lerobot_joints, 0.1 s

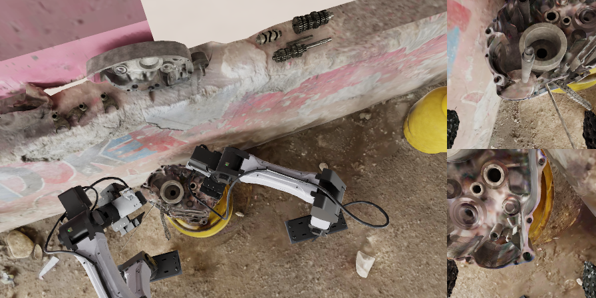R joints 55 103 91 -66 1 3, 222 13 154, 14 15 -98, 78 -62 1, 93. L joints 20 59 58 -75 34 89, 202 274 202, 37 -46 -81, -91 -33 -23, 93. Camera -10 44 1120, 32 -8 -95, -25 -97 0
{"right_j1.pos": 54.8, "right_j2.pos": 103.5, "right_j3.pos": 91.1, "right_j4.pos": -65.6, "right_j5.pos": 1.2, "right_j6.pos": 2.7, "right_grip.pos": 99, "left_j1.pos": 20.4, "left_j2.pos": 59.3, "left_j3.pos": 58.0, "left_j4.pos": -75.0, "left_j5.pos": 34.1, "left_j6.pos": 89.4, "left_grip.pos": 99}

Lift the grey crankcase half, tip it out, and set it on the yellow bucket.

{"done": true}
